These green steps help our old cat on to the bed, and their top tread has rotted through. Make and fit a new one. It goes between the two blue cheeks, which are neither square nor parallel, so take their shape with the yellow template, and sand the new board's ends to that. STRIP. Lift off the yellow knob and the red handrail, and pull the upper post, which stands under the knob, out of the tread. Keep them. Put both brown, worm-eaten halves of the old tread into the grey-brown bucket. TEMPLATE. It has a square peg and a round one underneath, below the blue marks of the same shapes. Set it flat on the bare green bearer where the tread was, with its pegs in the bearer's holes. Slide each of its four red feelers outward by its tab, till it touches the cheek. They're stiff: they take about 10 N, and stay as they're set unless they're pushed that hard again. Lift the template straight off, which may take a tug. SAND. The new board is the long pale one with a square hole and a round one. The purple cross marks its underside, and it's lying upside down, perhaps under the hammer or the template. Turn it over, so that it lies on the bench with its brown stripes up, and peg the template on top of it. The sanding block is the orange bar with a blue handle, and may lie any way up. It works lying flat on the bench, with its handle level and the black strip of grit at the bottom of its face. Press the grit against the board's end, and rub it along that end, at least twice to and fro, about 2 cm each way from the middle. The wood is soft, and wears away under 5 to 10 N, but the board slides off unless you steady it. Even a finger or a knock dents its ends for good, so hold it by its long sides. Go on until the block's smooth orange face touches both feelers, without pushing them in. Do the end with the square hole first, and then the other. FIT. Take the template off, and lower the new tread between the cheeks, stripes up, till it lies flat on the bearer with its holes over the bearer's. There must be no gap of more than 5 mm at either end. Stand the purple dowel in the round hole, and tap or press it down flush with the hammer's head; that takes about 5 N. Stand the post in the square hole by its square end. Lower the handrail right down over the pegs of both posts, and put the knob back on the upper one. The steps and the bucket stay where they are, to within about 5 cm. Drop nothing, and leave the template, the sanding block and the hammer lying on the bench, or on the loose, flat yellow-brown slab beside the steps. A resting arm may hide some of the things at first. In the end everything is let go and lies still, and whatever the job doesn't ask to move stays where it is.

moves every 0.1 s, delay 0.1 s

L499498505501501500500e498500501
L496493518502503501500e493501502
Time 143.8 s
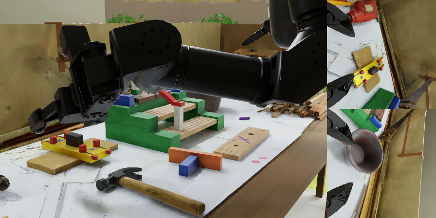C513 R576525623421557520526501597092e636519535 L444557442454556569584502554093e559517406

L492485537504507502500e486502504
L490476557506511504500e478502506
L491468572508514505500e471501508
L495462583509517505500e465500510
L500455590508520505500e460498512
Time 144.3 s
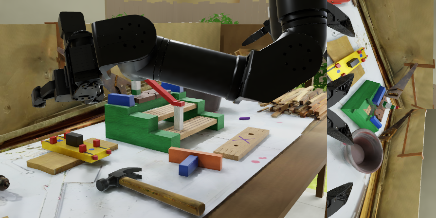C513 R576525623421557520526501597092e636519535 L441546467464546581592502539093e549517408

L507450594507522506500e456495514
L516447594507523506500e454491514
L525449590505524506500e453487514
L533454583502525507500e452483513
L539459573500525506500e452479513
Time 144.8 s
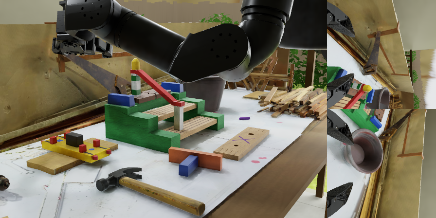C513 R576525623421557520526501597092e636519535 L448521513496533594600509501093e527513415

L543468562497524506500e454475511
L543477549494522506500e456471509
L541486537492520505500e459469507
L536496524490518505500e463467505
L530504513488515504500e467466502
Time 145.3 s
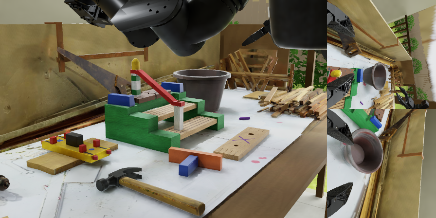C513 R576525623421557520526501597092e636519535 L470507539529541587591516462093e505500419

L522510503487512504500e471465500
L514514495487510504500e475465498
L507517488487507503500e479467496
L501517484487505502500e482469495
L497517481488503501500e486472495
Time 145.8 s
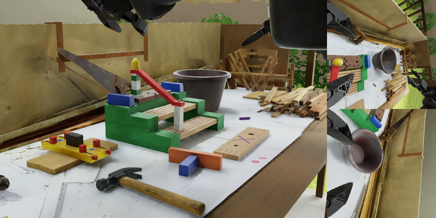C513 R576525623421557520526501597092e636519535 L479513538542561567581509442093e492483418

L494515480489501501500e489475494
L493513480490500501500e492479493
L493510483493500501500e494484494
L493508487495499500500e496488495
L496505492497499500500e498493498
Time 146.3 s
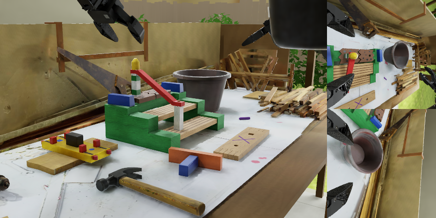C513 R576525623421557520526501597092e636519535 L477518530542569558580501440093e488473416

L498502496e499497500
hold
hold
hold
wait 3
L503512504499500500460
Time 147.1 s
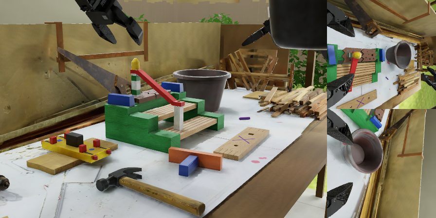C513 R576525623421557520526501597092e636519535 L476519528542570557580500441093e487472415

L506521508499500500460
L506519506500501499460
L505516504500501499474
L503516505500500500489
L506516505
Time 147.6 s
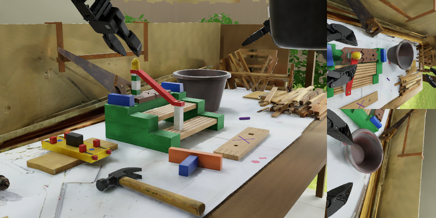C513 R576525623421557520526501597092e636519535 L478526531542571557580500440049e488474417

L504511503
L502509503
L502508503
L503509503
L502508503
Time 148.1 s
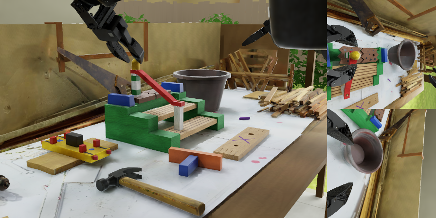C513 R576525623421557520526501597092e636519535 L479531533542571557580500440047e489477419

L502508502
L503507502
L502506502
L501504501
L500502500
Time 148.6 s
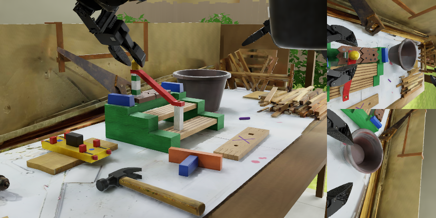C513 R576525623421557520526501597092e636519535 L480534534542571557580500440047e489478420

hold
hold
L500501500500500500463
L500501500500500500463
L500500500500500500472
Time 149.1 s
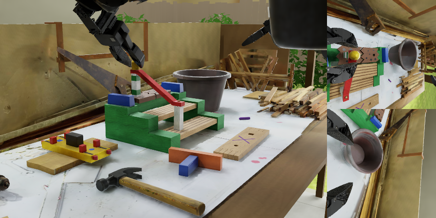C513 R576525623421557520526501597092e636519535 L480534534542571557580500440031e489478420

L500500500500500500487
L500500500500500500487
L500500500500500500487
L500494500
L500487500
L500482501
L499480501
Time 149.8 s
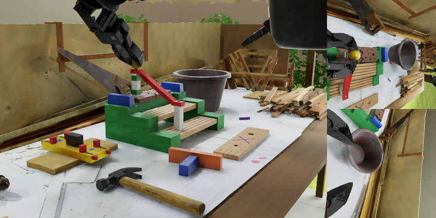C513 R576525623421557520526501597092e636519535 L480532534543571556580500440024e489477419

L503488486500498500490
L506496471500496500490
L505502471500496500490
L506508473500497500490
L507512471500497500490
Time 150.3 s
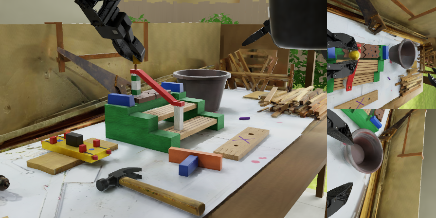C513 R576525623421557520526501597092e636519535 L482529525540571559583500444024e490474409

L507516466499496500490
L505511476
L506512477500498500490
L507514474501497500490
L508520467499496500490
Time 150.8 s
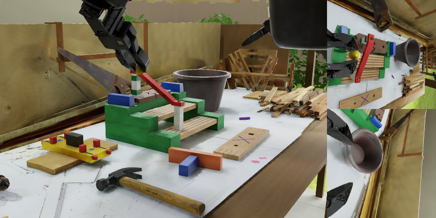C513 R576525623421557520526501597092e636519535 L485536512536570561586500449024e495472396

L506513478
L506513478500498500490
L507517475500497500490
L508523467499496499490
L507516478
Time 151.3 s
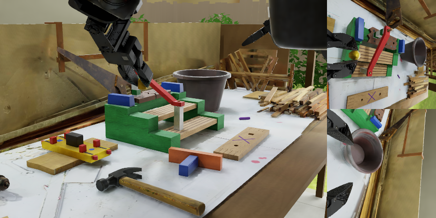C513 R576525623421557520526501597092e636519535 L487544499532570564589501454024e500466385

L507517477499498499490
L506519475499496500490
L508525468498496499490
L508517479
L505519479499497499490
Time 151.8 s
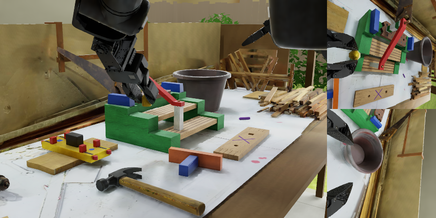C513 R576525623421557520526501597092e636519535 L490553487529570565591500459024e503461379

L505521476500496500490
L507528469499496499490
L506520478
L505520480499497500490
L504523479500496500490
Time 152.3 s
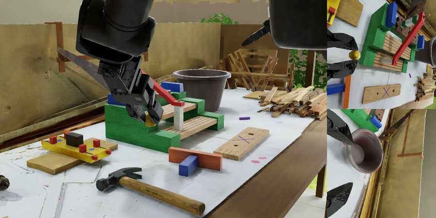C513 R576525623421557520526501597092e636519535 L492563477525570567593501464024e506460376

L507530472498496499490
L505522480498497499490
L504520488500498499490
L502520492501498500490
L503522490499497500490
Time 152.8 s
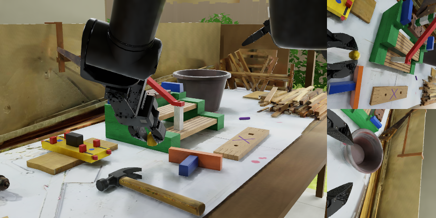C513 R576525623421557520526501597092e636519535 L494574469522570568595500469024e507462376

L503517493
L502512495
L501510495500499500490
L501508496
L502508498
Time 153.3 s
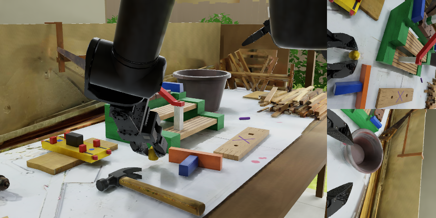C513 R576525623421557520526501597092e636519535 L495581465520571568596501472024e508466377

L501507500
L500507500
L500507499
L500505499
L501503500
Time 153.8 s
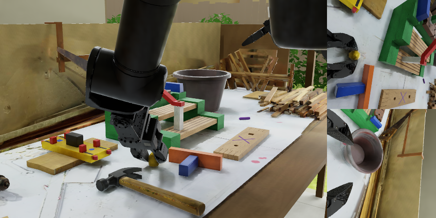C513 R576525623421557520526501597092e636519535 L495584465519571568596501472024e508469377

hold
hold
hold
hold
L500500500500500499523
L500500500500500500523
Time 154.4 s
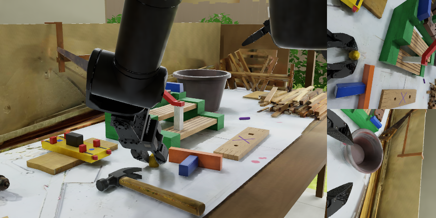C513 R576525623421557520526501597092e636519535 L495585465520571568596500472025e508469378

L499499500500499500519
L500499500500500500508
hold
hold
hold
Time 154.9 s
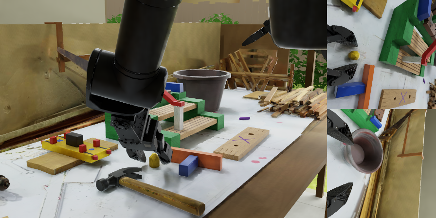C513 R576525623421557520526501597092e636519535 L495585465520571568596500472045e508468377

hold
L498489495
L497478489
L496466492497492501500
L497460499494485501500
L503458513494484500500
L503459523494483501500
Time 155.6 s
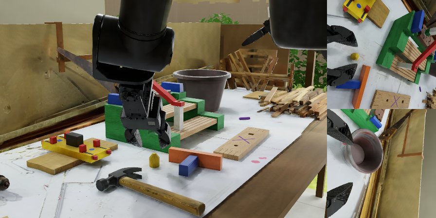C513 R576525623421557520526501597092e636519535 L493572462509575565599499488045e508454373

L504461532494483501500
L505463536494484500500
L504464540495484500500
L503465542496484500500
L503468545496485500500
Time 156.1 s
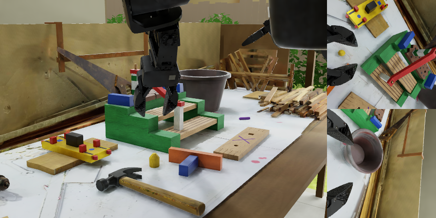C513 R576525623421557520526501597092e636519535 L494556475488584553597499522045e506451375

L501470546496484500500
L501472545497485499500
L500477542497486498500
L499484532498490499500
L500486532498490498500
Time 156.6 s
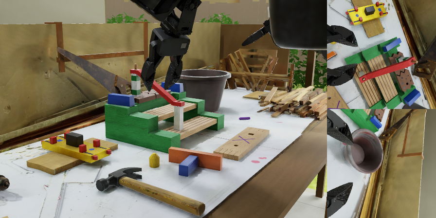C513 R576525623421557520526501597092e636519535 L496544494477589539587500549045e498472391

L501488533497486497500
L502489531498489498500
L504493530497489497500
L501495534497486496500e489507546
L503496531498489496500e488498538
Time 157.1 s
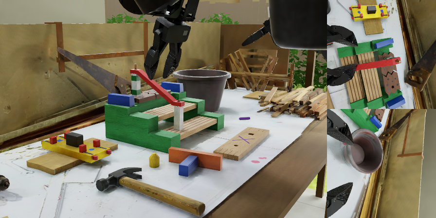C513 R576525623421557520526501597092e636519535 L496539508474592528574500568045e494483410

L499505523497491498500
L498513519497490498500
L498515516497491497500
L498511512498493498500
L498510507499496499500
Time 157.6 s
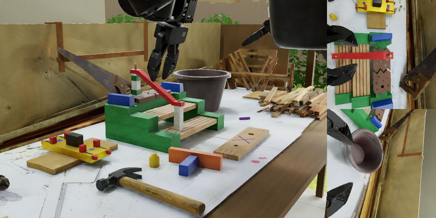C513 R576525623421557520526501597092e636519535 L496543519475595519561500579045e491483425

L498510503e493488505
L497509501e491484503
L495507499
L497508500
L498507500
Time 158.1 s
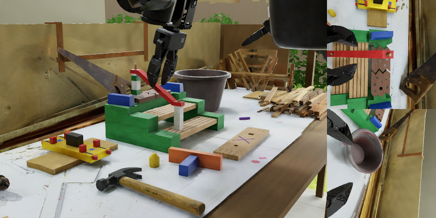C513 R576525623421557520526501597092e636519535 L496547521475595518559500581045e489480428

L499507500e494488503
L500506500e493485504
L496502499
hold
hold
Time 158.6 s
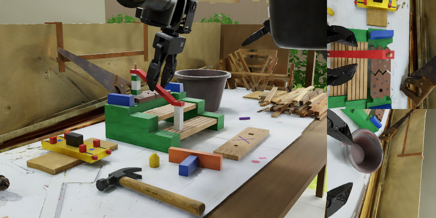C513 R576525623421557520526501597092e636519535 L495550521475595518559500581045e488477428

hold
L500499500500500500462
L500500500500500500462
L500500500500500500471
L500500500500500500489
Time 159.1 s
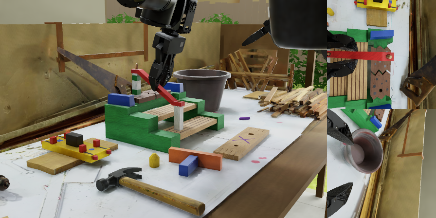C513 R576525623421557520526501597092e636519535 L495550521475595518559500581020e488477429

L500500500500500500488
L500500500500500500488
L500491500
L500481500
L500475502
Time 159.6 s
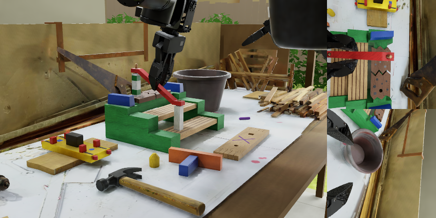C513 R576525623421557520526501597092e636519535 L495548520475595518559500581020e487475428

L500474502e491477502
L495482487500501499490e491473489
L489491471498501499490
L489498470497501498490
L492501473498502498490
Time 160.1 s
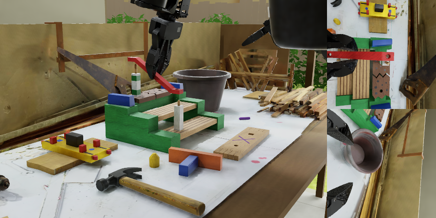C513 R576525623421557520526501597092e636519535 L493540514478596516559500580020e485467423

L490505470498501498490e500483473
L489508465498501497490e502482471
L492505477
L493506477498501498490
L493508472498502497490
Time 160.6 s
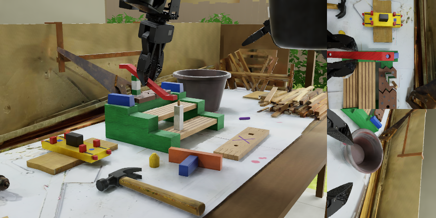C513 R576525623421557520526501597092e636519535 L489543501482597514561500579020e485461411

L488510464497501497490
L492506478
L492507479498500499490
L492509473498501498490
L488512464497501497490
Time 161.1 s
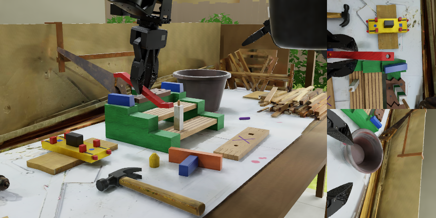C513 R576525623421557520526501597092e636519535 L485547488487598512564499577020e488459402

L493508477
L493508478498500499490
L493511472498501498490
L490514464496501497490
L494509477497500498490
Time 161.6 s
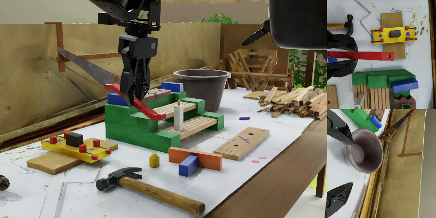C513 R576525623421557520526501597092e636519535 L481551474491599508565500576020e491457394

L493508478498500498490
L492511472498501497490
L489514464497501497490
L494509478
L494509478497500498490
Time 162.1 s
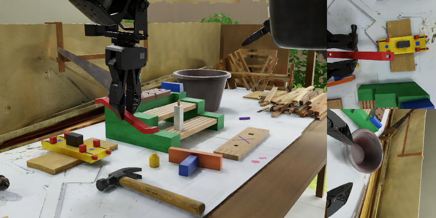C513 R576525623421557520526501597092e636519535 L477557461495600505566500575020e494456390

L493512472497501497490
L490515465497501497490
L494509477
L495509478498500498490
L494512472497501498490
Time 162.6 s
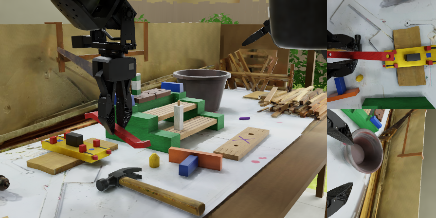C513 R576525623421557520526501597092e636519535 L473562449499600502568499574020e495455387

L490515464496501497490
L495510478498501498490
L494510478498500498490
L494513473497501497490
L491516466496501497490
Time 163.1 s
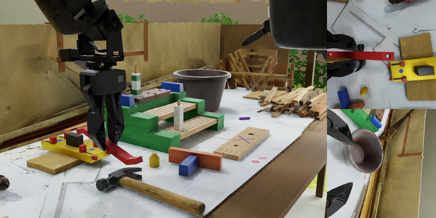C513 R576525623421557520526501597092e636519535 L469567437503600498569499572020e496456386

L496510480498501498490
L496511479498501498490
L494515473497501497490
L493517467496501497490
L497511480498501498490
